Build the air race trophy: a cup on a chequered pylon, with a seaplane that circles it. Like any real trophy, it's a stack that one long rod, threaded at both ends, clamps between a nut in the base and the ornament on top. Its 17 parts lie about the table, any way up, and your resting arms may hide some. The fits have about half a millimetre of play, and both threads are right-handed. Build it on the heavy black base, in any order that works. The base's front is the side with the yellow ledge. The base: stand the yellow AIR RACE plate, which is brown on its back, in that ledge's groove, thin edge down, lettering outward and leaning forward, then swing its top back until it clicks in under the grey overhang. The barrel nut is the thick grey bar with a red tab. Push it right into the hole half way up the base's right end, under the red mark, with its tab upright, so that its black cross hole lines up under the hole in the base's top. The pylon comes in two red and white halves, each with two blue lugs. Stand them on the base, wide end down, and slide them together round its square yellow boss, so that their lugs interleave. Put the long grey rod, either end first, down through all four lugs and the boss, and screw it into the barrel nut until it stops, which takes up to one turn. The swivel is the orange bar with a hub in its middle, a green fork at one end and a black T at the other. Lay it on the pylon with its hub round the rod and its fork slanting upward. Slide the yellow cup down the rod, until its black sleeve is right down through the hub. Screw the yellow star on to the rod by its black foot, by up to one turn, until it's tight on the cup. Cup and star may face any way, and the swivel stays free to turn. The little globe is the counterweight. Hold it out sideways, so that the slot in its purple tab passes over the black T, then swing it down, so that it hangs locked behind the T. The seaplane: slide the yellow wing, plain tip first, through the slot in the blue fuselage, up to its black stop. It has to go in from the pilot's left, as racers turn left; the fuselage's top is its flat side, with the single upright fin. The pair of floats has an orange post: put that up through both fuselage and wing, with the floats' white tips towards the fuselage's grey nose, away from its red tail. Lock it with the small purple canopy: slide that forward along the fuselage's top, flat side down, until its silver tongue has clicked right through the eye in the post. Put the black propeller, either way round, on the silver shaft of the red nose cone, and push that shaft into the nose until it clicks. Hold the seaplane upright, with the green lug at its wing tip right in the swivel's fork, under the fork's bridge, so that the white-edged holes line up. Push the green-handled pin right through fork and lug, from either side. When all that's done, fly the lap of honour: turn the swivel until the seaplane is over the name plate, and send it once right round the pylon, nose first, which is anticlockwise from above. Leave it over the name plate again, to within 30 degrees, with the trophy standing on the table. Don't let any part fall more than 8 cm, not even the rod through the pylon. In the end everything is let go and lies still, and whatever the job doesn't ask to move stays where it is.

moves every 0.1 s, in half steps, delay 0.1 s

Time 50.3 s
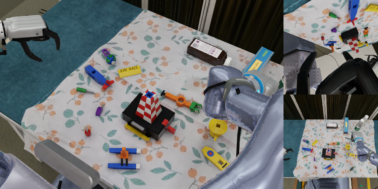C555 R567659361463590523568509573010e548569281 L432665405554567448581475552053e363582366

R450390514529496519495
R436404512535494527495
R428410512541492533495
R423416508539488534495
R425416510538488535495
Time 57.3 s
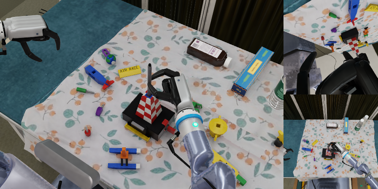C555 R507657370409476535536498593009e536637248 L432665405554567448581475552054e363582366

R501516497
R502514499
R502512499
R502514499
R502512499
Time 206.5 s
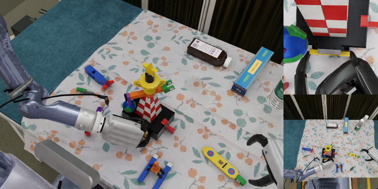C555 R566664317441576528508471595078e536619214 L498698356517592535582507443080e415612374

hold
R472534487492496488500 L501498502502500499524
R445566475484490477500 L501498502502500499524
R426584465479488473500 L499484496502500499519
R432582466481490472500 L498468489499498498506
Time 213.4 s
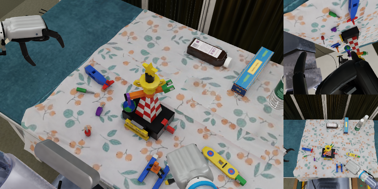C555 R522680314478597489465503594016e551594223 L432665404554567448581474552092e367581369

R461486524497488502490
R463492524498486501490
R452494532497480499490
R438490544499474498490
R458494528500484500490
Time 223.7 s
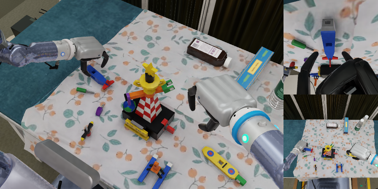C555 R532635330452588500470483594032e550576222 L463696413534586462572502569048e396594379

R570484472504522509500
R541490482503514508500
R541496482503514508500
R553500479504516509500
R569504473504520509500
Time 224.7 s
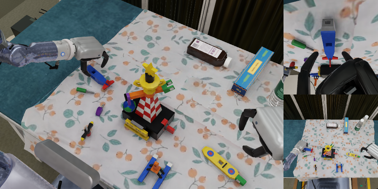C555 R557643320444580519498475597032e544591212 L463696413534586462572502569048e396594379

R522554490502506503500
R526564488502508506500
R514542493502506506500
R511534495502504503500
R513532494502504503500
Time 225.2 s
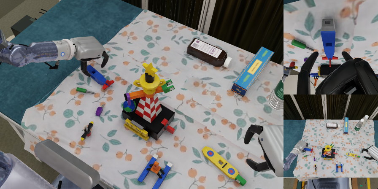C555 R562654318443578524503473596032e543601212 L463696413534586462572502569048e396594379

R513534494
R509526496501502502500
R506520498
R504516499501502502500
R503514501
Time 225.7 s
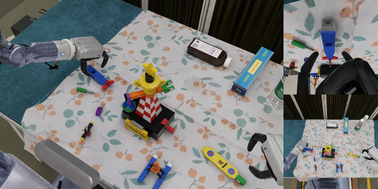C555 R565661317442577526507472596032e542606213 L463696413534586462572502569048e396594379

R503514498
R505514497501502502500
R503514501
R500510500e503500505
R500504500e505494504
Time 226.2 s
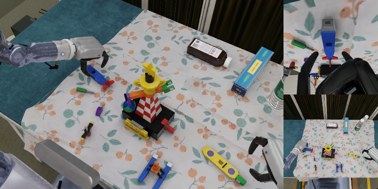C555 R566664316442577528508472596032e541608213 L463696413534586462572502569048e396594379

hold
hold
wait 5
L506512494
L508522490
L508520490
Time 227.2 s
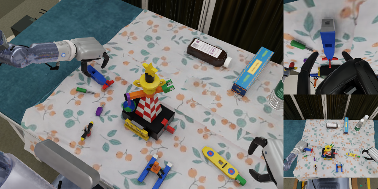C555 R566664316442577527508472596032e542608214 L464698412534586462572502569048e397596379

L505514497
L503514498
L504514495
L504514495
L503510498
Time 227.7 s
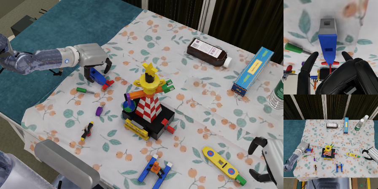C555 R566664316442577527508472596032e542608214 L466702410534586462572502569048e399600379

L501510497
L502510499
L500506500
hold
L498498501500498500460
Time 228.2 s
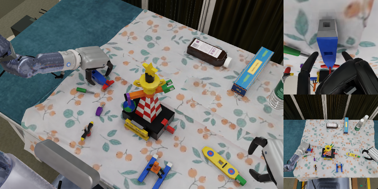C555 R566664316442577527508472596032e542608214 L466703409534586462572502569048e400602378

L498498501500498500460
L499498503502500499482
L499498503503500501482
L499500503500500500482
hold
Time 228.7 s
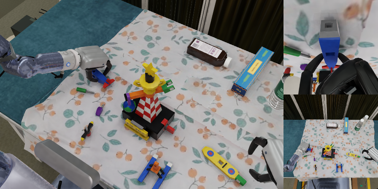C555 R566664316442577527508472596032e542608214 L466703410535586462572502569023e399601378

hold
hold
hold
L498476501
L498452501
L501442483493496486490
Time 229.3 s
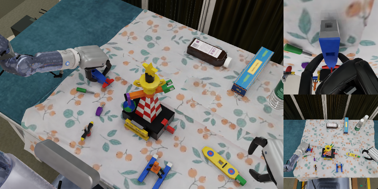C555 R566664316442577527508472596032e542608214 L465699409534586462572502569023e396600378

L501444461486492471490
L490458442478490460490
L491464436473490453490
L488470431471492452490
L493468428471494452490
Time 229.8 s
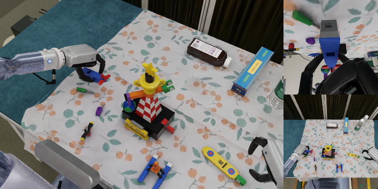C555 R566664316442577527508472596032e542608214 L465688396565558450564493576023e380601374

L492468426469496453490
L492468426468498452490
L491472429467500455490
L490474425467502457490
L492470426464504457490
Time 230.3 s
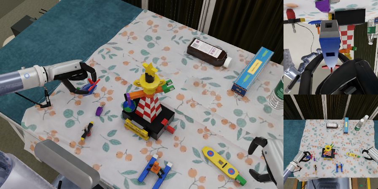C555 R566664316442577527508472596032e542608214 L463679378581508442558492581023e369612365

L493470425464504457490
L493472425463508460490
L495470424461510459490
L494490437468508466490
L497510445474508472490
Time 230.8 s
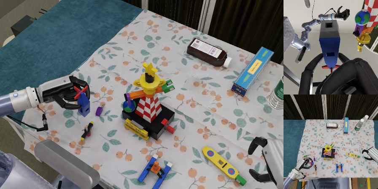C555 R566664316442577527508472596032e542608214 L461672361572459444561499580023e369623359

L499512469486506486490
L501504487
hold
hold
hold
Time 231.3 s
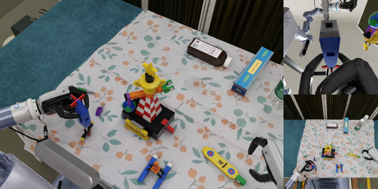C555 R566664316442577527508472596032e542608214 L461674357568451446562500578023e372630354

L499502496501498497490
L497504492503496493490
L499506491501496494490
L499508496
L499508498
L499508498
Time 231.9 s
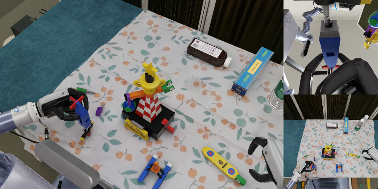C555 R566664316442577527508472596032e542608214 L461675357568450447560497580023e373632352

L501508497
L501510497
L501512497
L501514497
L499510496
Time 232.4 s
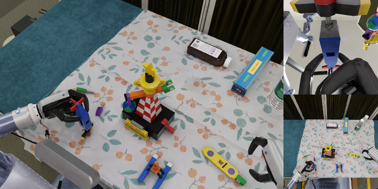C555 R566664316442577527508472596032e542608214 L461678357568450447560497580023e374634351

L499510496
L501514497
L501512497
L501514497
L499516498
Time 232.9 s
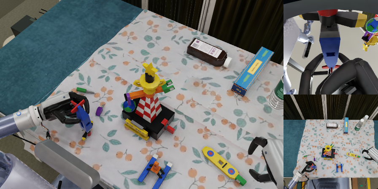C555 R566664316442577527508472596032e542608214 L461680356568449446561497580023e376636349

L501512497
L501506497
L499506498
L499506498
L499506498
L499506498
L500506500
L500506500
L500506500
L500508500
L500512500
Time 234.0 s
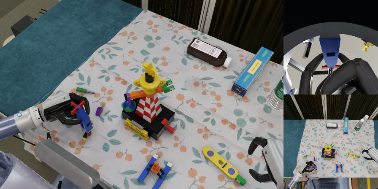C555 R566664316442577527508472596033e542608214 L461680356567448447560496580023e377638348

L500512500
L499512498
L499512498
L500510500
L500510500
L500512500
L500512500
L500510500
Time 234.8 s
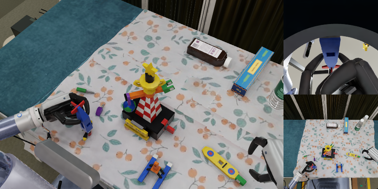C555 R566664316442577527508472596033e542608214 L461680356567448447560496580023e376637349

R505534504489518509500 L500492500
R510568508479536516500 L500472500
R512586507475544517500 L509456503500500507490
R512586507475546517500 L522446507503498508490
R511584509477548516517 L550452517506496520490
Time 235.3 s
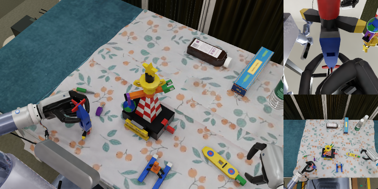C555 R568679318441574533538489592033e541611215 L462675356571454446560499580023e373629354

R509582511478548514517 L572460524508494530490
R509584511483548514511 L582460525506494534490
R509584511484550513505 L582462522504494535490
R503550508491530508500 L550470514499496517490
R498516504495508503500 L519480504
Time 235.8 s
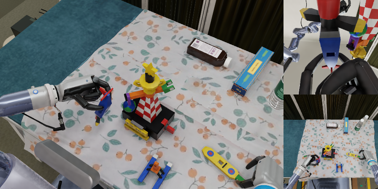C555 R571697320448573544570507571046e542619222 L480668361582480446556509582023e371617363

L501498504
L501494504
L501494504
L502494503
L502496503
L501496502
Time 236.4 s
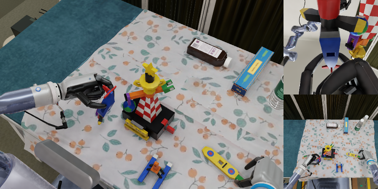C555 R571697320448574543570508571046e542621224 L479668361582480447556509583023e371616364

hold
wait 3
R493510507
R487518513
R486516512
R489514509
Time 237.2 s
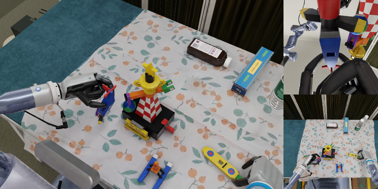C555 R569700322448573543570508571046e541623225 L480668361582480447555509583023e371617364

R491512508
R491512508
R491510508502500499500
R494510506
R495508503
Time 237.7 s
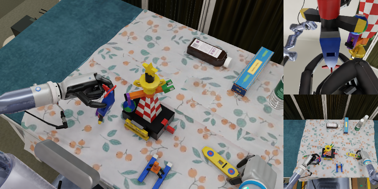C555 R567703324448573543570508571046e539626226 L479668361582480447555509583023e371617364

R497508502
R498504501500500500487
R501502502500500500487
R503502501500500500492
hold
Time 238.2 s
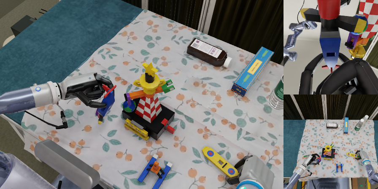C555 R566704324448574543570508571038e538628227 L479668361582480447555509583023e371617364

R498498501502500499465
R498498501502500499466
R500498500500500500474
R503498501500500500474
R501498502500500500474
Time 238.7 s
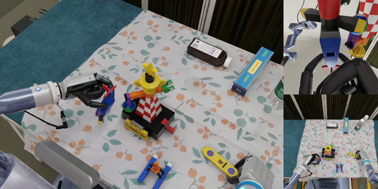C555 R566704324448574543570508571031e538628226 L479668361582480447555509583023e371617364

hold
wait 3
R500476500
R500450500
R475440502507502514490
R449444503513506530490
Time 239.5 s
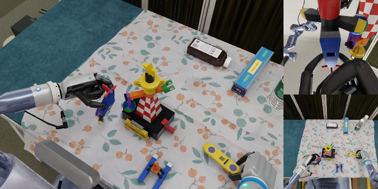C555 R564696325445570545570509571031e541623225 L479668361582480447555509583023e371617364

R424448505516510545490
R412450506517512554490
R405452508516514559490
R403452507514514560490
R402452508509514561490
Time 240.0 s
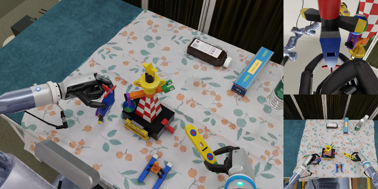C555 R542683328427531560568532566031e543616221 L479668361582480447555509583023e371617364

R403452507507514560490
R402452508504516560490
R400452509502516561490
R402462508500516560490
R402470508497516560490
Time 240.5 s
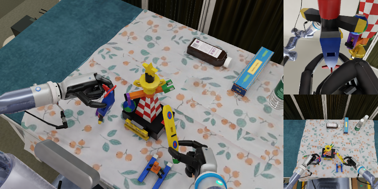C555 R517670331431489571551562559031e542616220 L480668361582480447555509583023e371617364

R399488507492516560490
R399500510490516560490
R399506510487516559490
R399506510485516560490
R397506508481516558490
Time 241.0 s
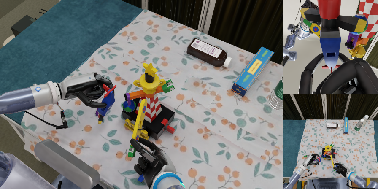C555 R492669334456465583519587547031e534628222 L480668361582480447555509583023e371617364

R400508509478516558490
R399506510477514556490
R399506510475514555490
R399506510472512555490
R399506510469512554490e459538539
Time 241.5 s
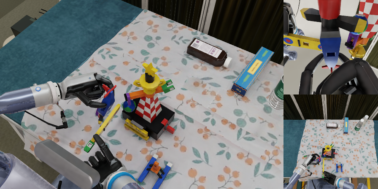C555 R467670336485470594477594526031e522640227 L480668361582480447555509583023e371617364

R438504505481506532490e483518526
R474498501497498507490
hold
hold
hold
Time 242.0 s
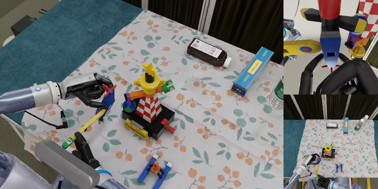C555 R459670337491476597465592520031e518644232 L479668361582480447555509583023e371617364

hold
R499504503497492499490
R498506504495486496490
R503504508498490497490
R507502510e548484533
R506502508e548480525
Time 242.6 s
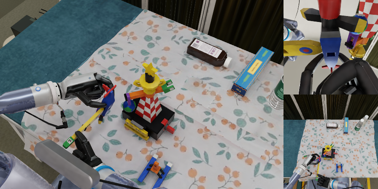C555 R460671338486478597465592515031e523643236 L480668361582480447555509583023e371617364

R506502508
R507504510
R506502508
R508500509e528486520
R509502511e533482524
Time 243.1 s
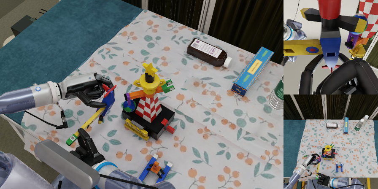C555 R461672341486478597465592516031e529641240 L480668361582480447555509583023e371617364

R506502506
R504502507
R507502510
R508502512
R511502512e519488518
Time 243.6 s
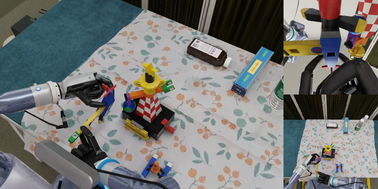C555 R462672343485478596465592516031e533638244 L479668362583480447555509583023e371617364

R511502512e523484520
R507502507
R506502508
R507504510
R509502511
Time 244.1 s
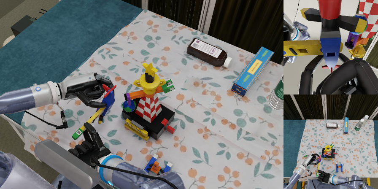C555 R464672345485478596465592516031e536637247 L479668361582480447555509583023e371617364

R509502511
R509502511501502497490
R508502509
R509502511e518484519
R511502512e523480523
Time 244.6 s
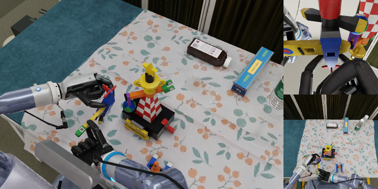C555 R466673347486478597466593516031e537636249 L480668361582480447556509583023e371617364

R509502511
R508502512
R509502513
R509502511
R508502509
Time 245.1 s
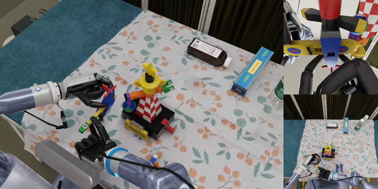C555 R468673350486478596466593516031e540633253 L480668361582480447555509583023e371617364

R509502511
R509502511
R511502512
R511502512
R509500511
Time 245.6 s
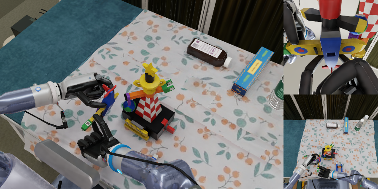C555 R469673352486478596466593516031e541632255 L479668361582480447555509583023e371617364

R509502511
R512502514
R511502512
R506500506
R508500504
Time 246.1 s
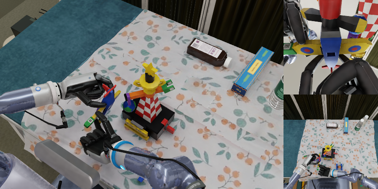C555 R470674354485478596466593516031e542631257 L479668362583480447555509583023e371617364

R507500503
R507500503
R507500503
R505500504
R505502504
R505502504
R505502504500500500527
R505502504500500500527
R507500503500500500522
R497498499500498500506
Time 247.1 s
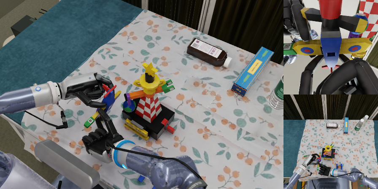C555 R472674355485478596466593516045e543631257 L480667361582480447556509583023e371617364

hold
hold
hold
R501502483
R503506469
R508512461
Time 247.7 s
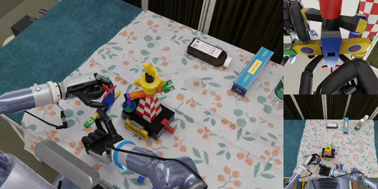C555 R472674352485478596466593516046e543630254 L480668361582480447555509583023e371615365

R509512463
R522494464518496483500 L481500493517514515490
R534478465535492467500 L461498485536526529490
R547472466542492458500 L451494485544532530490
R546472464540490456500 L452494479542534530490
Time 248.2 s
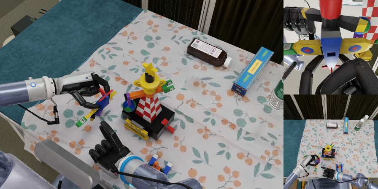C555 R478671343474463589483593534046e544627242 L473668359575504434566502575023e370605368

R544472466538490453500 L452496479544536530490
R544472466535492452500 L452494479545538528490
R548474468534490451500 L470496470543540522490
R555478471533488449500 L487498458542544520490
R570488475532484450500 L523502434538548513490
